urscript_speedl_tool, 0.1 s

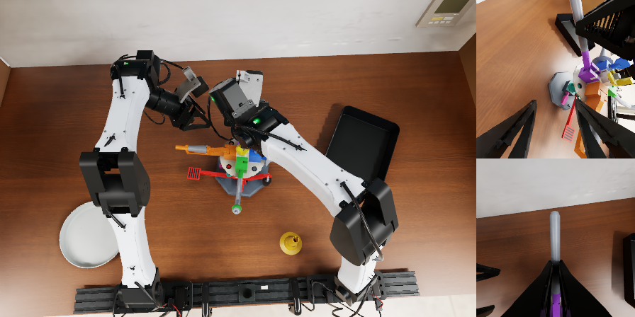R 24 695 424, 5 69 73, 100 2 -9, 11. L -92 735 405, 75 66 -2, 37 -44 -82, 55. Camera 903, 0 93 37, 100 0 0

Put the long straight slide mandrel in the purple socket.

speedl(in_tool([-0.017, 0.002, -0.005, 0.00, 0.00, 0.00]), a=5) # right
rq_move(255) # right
speedl(in_tool([0.000, 0.000, 0.000, 0.00, 0.00, 0.00]), a=5) # left
rq_move(103) # left
